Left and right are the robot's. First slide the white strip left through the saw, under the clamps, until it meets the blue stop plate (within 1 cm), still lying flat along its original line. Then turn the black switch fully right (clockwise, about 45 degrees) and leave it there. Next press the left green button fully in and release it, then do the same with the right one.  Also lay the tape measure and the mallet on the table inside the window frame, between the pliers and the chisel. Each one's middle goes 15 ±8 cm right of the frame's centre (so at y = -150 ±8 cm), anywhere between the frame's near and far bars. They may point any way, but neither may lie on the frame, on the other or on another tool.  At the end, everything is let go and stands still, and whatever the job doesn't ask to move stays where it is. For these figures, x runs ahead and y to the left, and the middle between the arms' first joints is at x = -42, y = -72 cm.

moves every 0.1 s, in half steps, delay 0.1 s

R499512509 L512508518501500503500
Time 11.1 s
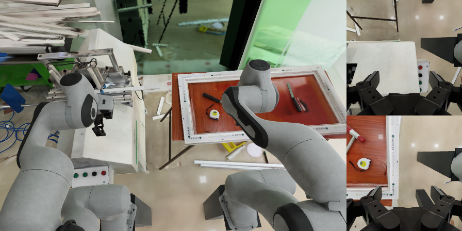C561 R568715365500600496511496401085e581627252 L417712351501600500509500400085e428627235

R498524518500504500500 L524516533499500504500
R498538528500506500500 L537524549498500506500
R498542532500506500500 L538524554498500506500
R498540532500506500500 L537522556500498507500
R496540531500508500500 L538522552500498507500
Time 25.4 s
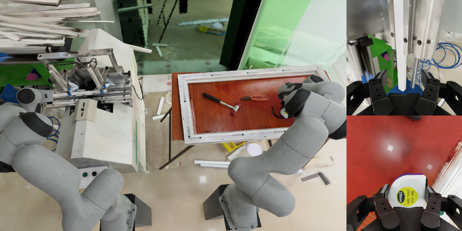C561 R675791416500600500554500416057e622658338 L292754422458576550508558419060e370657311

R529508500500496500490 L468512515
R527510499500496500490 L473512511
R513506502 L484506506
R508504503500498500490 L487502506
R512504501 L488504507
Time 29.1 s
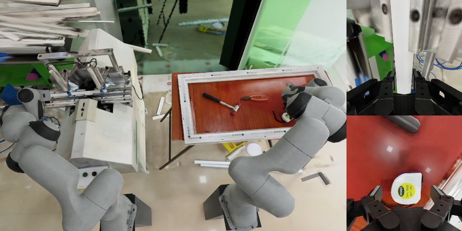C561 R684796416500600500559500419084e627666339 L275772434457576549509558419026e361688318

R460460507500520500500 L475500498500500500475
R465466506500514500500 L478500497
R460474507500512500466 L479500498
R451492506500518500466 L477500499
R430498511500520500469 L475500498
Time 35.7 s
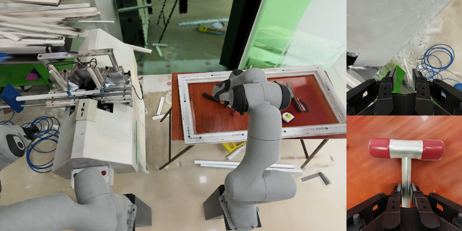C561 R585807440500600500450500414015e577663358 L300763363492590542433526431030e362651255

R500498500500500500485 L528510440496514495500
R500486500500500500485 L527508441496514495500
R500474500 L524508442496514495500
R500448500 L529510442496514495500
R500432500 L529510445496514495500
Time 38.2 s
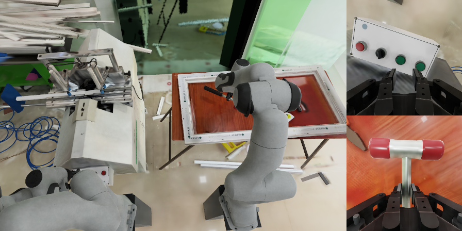C561 R585787440500600500450500414015e577650350 L360791314503596527408513462030e375640247

L528514504e486518486
L521508504
L520506506
L532510507
L523510506
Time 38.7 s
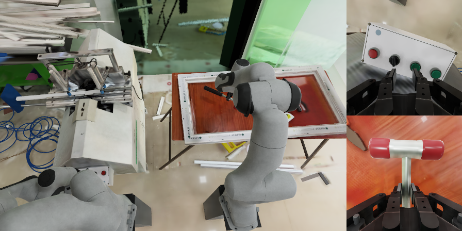C561 R585787440500600500450500414015e577650350 L370794315502596527408513462030e372644244

L507504504
L507502504
L508504506
L511504505e494506498
L509504504e494506501
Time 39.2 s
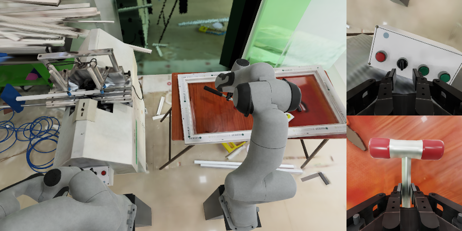C561 R585787440500600500450500414015e577650350 L374795316502596527408513462030e371647241

L508504503
L505504503
L499504504
L496502502
L494500501
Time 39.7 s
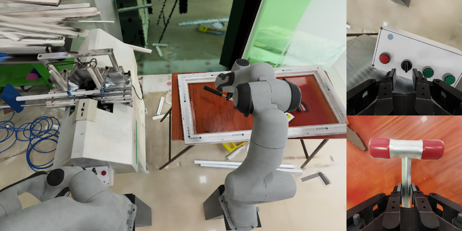C561 R585787440500600500450500414015e577650350 L376796317502596527408513462030e371648241

L494500501
L496500502
L496500502
L496500502
hold
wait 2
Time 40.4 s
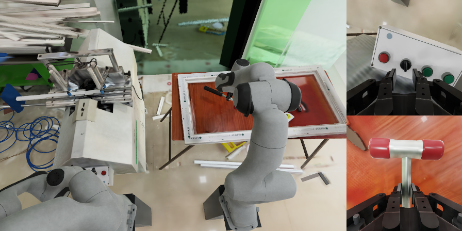C561 R585787440500600500450500414015e577650350 L376796317502596527408512462030e370649240

hold
R513500502500504500490 L497520505
R529500503500508500490 L494540508
R544500506500512500490 L498546511
R550502507500514500490 L500536507
R549504509500514500490 L498520503
R548504508500514500490 L501516503e485512512
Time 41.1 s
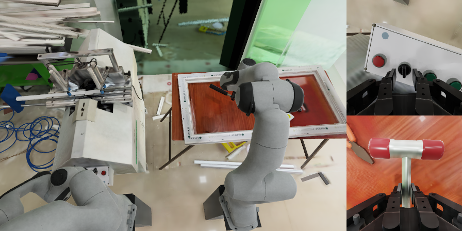C561 R596786441500600500441500419015e580651350 L375804319502596527408512462030e364659236

R548502508500514500490 L502510504e489506512
R549502506500514500490 L502504501
R549502506499514502490 L498498499500500500470
R549504506499514502490 L499498497498500499470
R549504509498514499490 L499498497500502500473
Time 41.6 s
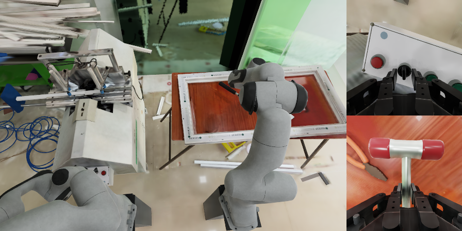C561 R609786442499600500431500428015e584653351 L375805319502596527408512462018e363660238

R548504508498514499490 L501498498500504500482
R546504507500514500490 L499500497499518504491
R550502507500514500490 L499500497500532507493
R553502507500514500490 L499500497501536510493
R549502509500514500490 L499500497501534510493
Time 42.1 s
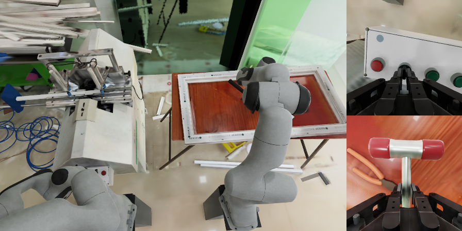C561 R622786443500600500422500437015e588656353 L375805319502596526402508481008e362658242

R548504508500514500490 L499500497501534510493
R549504506500514500490 L499500497501536510493
R550504507500514500490 L499500497501534510493
R550502507500514500490 L499500497499534509493
R549504506499514502490 L499500497500534507493e496486538
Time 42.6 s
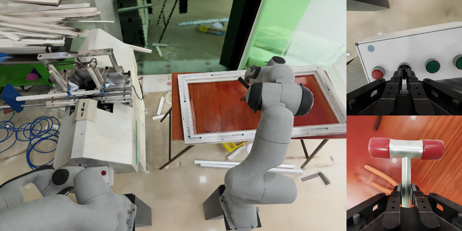C561 R634786445500600500415500447015e592660354 L375805319502596527401499510008e361655248

R548504508499514502490 L499500497499534509493
R550506507498514499490 L499500497502530508493
R552504508498514499490 L499500497500524507493
R550506507500514500490 L499500497501520506493
R550506507500514500490 L499502497499522504493
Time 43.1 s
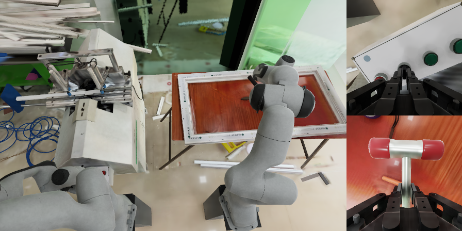C561 R648787446500600500409500460015e598665356 L375805319502596527408492537008e361653255

R552510506500516500490 L499502497499516504492
R548510508499514502490 L499502497499508502492
R549510509500514500490 L499502497501504503517
R552510506500514500490 L499502497499504502517
R552512506500514500490 L499500497499502502517
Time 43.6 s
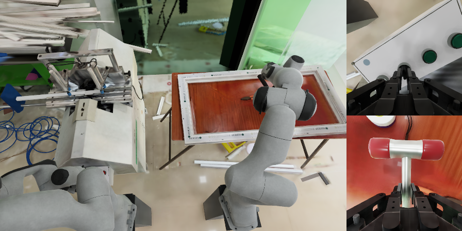C561 R660788447500600500404500471015e603672357 L375805319502596527410490543013e361652256

R549512506499514502490 L502498501500500500508e501502488
R548512508500514500490 L501488498e509492489
R542512506500512500490 L499482494
R528510504498508499490 L500482493
R518508502497506501490 L501478498
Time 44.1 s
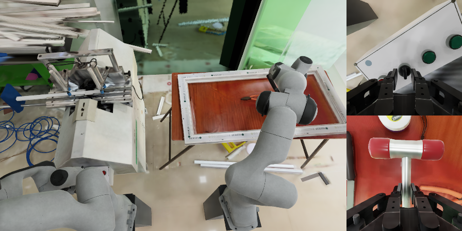C561 R671790448500600500402500482015e609680358 L375803318502596526411490544026e363651255

R511504502 L501480498
R509504501 L499480494
R510506499500504500490 L498482496
R509506501 L501484498
R509506501 L501484498
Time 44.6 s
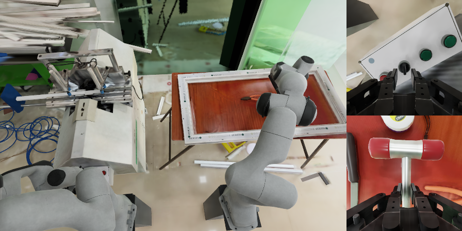C561 R674791449500600500401500485015e610683358 L375799317502596526411490544026e367646256

R508504498 L501484498
R507504497 L501488498
R506504499 L500494500
R503504499
R503504499
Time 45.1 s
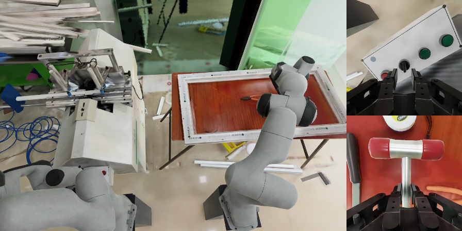C561 R675791449500600500401500485015e611684358 L375796316502596526411490544026e369643257

R503504499
R503504499
hold
hold
hold
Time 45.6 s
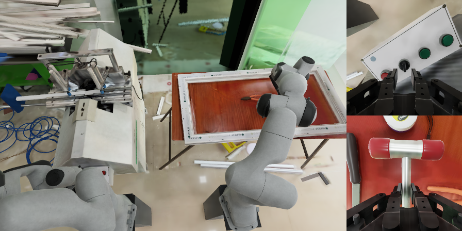C561 R675792449500600500401500485015e611685358 L375796317502596526411490544026e369643258

hold
R500516500 L479504498499496497475
R500530500 L456508497501490496475
R502546501 L436514498499488494477
R502550501 L435518500500486493486
R501544503 L438520499498486492495
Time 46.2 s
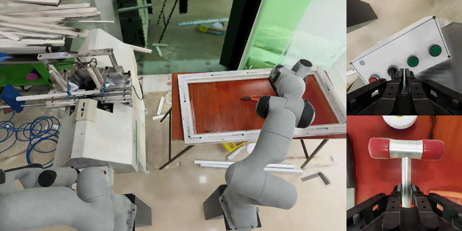C561 R675800449500600499401499485015e612690358 L364798316503596526406493535002e366645261

R501538503 L436518498500486493500
R501522503 L437520497500486493500
R502512501 L438522499500486493500
R501506503 L460532502499492494499
R501508503 L481538507
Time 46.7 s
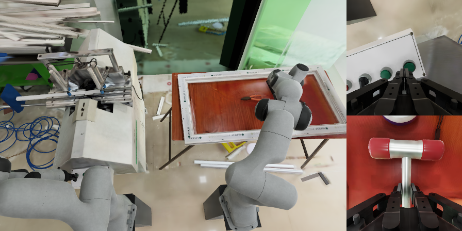C561 R675806449500600499401500485015e613696359 L348803316505596527403498523002e361651269

R499510502 L501530503
R500506500 L498516496
L497504498
L499506502
R500502500500502500526 L499508502
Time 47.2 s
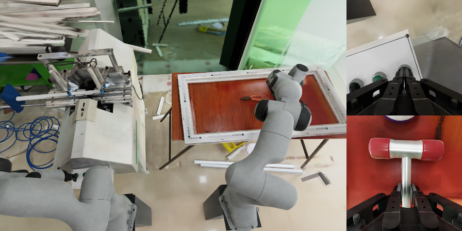C561 R675807449500600499401500485015e613697359 L347807316505596527403499523002e358655270

R500502500500502500526 L500508500
R500502500500500500526 L500508500
R500502500500500500517 L500508500
R500492500500500500508 L500510500
R500484500 L500510500
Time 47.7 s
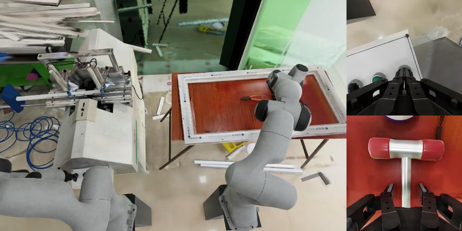C561 R675807449500600500401500486041e613695359 L347807316505596527403499523002e358655270

R499462497 L499512502
R498446496 L499514502
R494428494500500500540 L501496498
R492422490498500499540 L501478496
R484428480498500499540 L522470496
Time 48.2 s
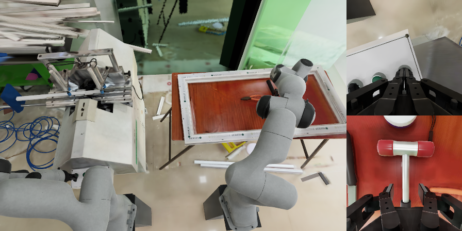C561 R675792449500600501401500486053e611685358 L347806316505596527403499523002e359654269

R478434476498500499532 L544470498
R481458478498500499523 L545488497
R481460475498500499514 L543502497
R476454472500500500505 L544508506
R478460476 L543510504
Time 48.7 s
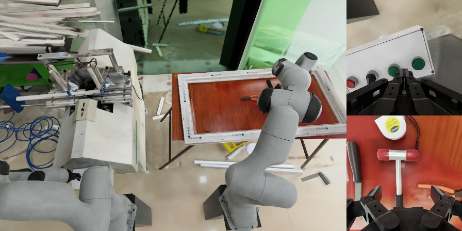C561 R670779444499600500401499486085e606670355 L358802317505596527403499523002e362650265

R480464479 L521520502
R484476480 L501528506
R488482482 L504526508
R492486490 L506518502
L497504498
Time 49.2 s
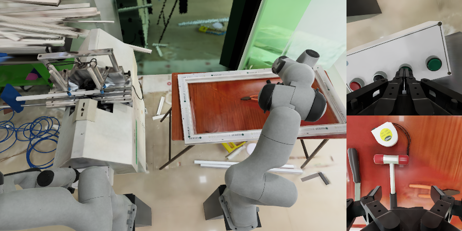C561 R666771441499600501401499486085e603661352 L362807318506596527403499523002e359654259

R502506497 L497504501
L499506502
L499508502
L499510502
L499508502
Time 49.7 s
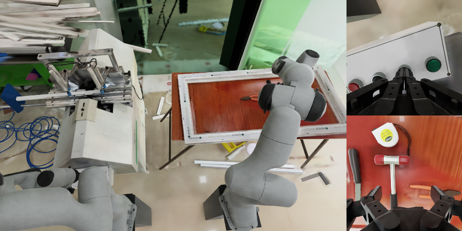C561 R666772441499600500401499486085e603661352 L361807318505596527403499523002e359655259

L500508500
L499510502
L499512502
L499514502
L499492497
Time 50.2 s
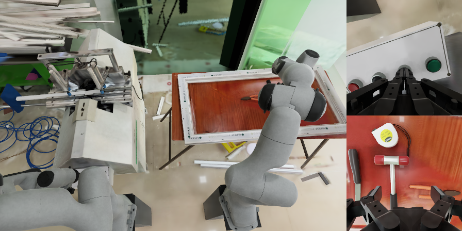C561 R666772441499600500401499486085e603661352 L361807318505596527403499523002e360654259

L500470493
L500444486497500501540
L499436483497500501540
L500448486498500499540
L502464487500500500540
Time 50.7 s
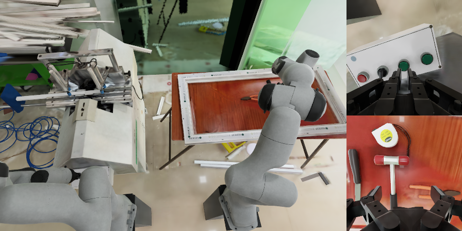C561 R666772440499600500401499486085e603661352 L361796316505596526403498523016e367644264

L502484489500500500540
L502484489498500499540
L503484492498502499540
L498480496500502500539
L499484494500500500531
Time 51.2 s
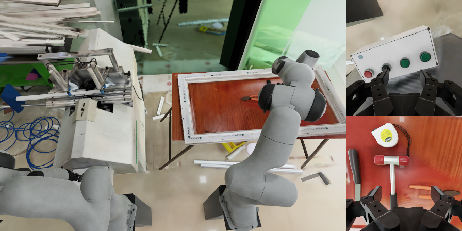C561 R666772440499600500401499486085e603661352 L360789314505596527403498524063e373639269

L502490487498500499522
L499488490498500499514
L501484498500500500505
L501488496
L501496491
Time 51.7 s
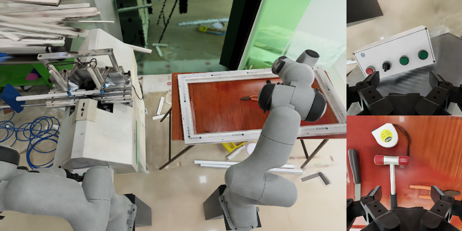C561 R666772440499600500401499486085e603661352 L360786312505596527403499523085e376636271

L502500494
hold
hold
hold
hold
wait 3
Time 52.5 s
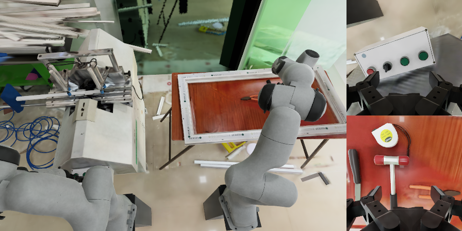C561 R666772440499600500401499486085e603661352 L360786312505596527403499523085e376636271

hold
hold
hold
hold
hold
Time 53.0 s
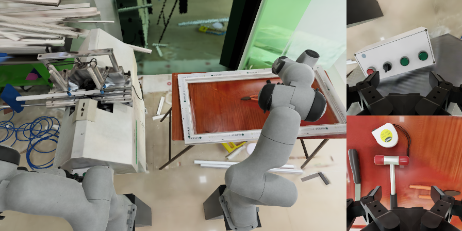C561 R666772440499600500401499486085e603661352 L360786312505596526403499523085e376636271

hold
hold
hold
hold
hold
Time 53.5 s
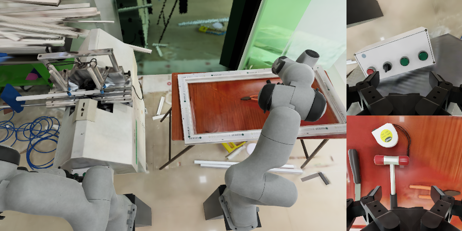C561 R666772440499600500401499486085e603661352 L360786312505596526403499523085e376636271

done
